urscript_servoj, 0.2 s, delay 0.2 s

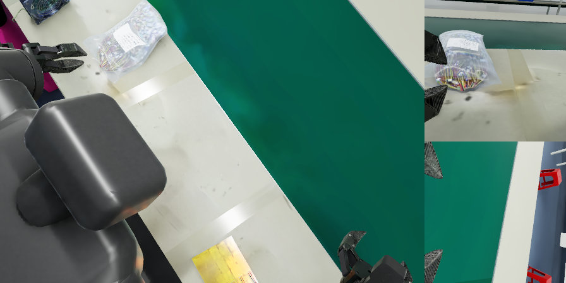R joints 9 -8 -17 -116 11 45 40, 482 -330 225, 78 22 -59, 28 -96 2, 95. L joints 42 47 -1 -59 -53 -30 39, 163 508 60, 83 -16 -54, -55 -2 -84, 31. Camera 116 -202 1365, 15 23 -96, 83 -56 0
servoj([0.1485, -0.1417, -0.3022, -2.0243, 0.1880, 0.7847, 0.7009]) # right
rq_move(0) # right
servoj([0.7324, 0.8223, -0.0128, -1.0251, -0.9164, -0.5167, 0.6811]) # left
rq_move(171) # left

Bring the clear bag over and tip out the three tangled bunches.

servoj([0.5898, 0.7981, -0.0700, -0.9535, -0.9330, -0.5257, 0.6392]) # left
rq_move(174) # left
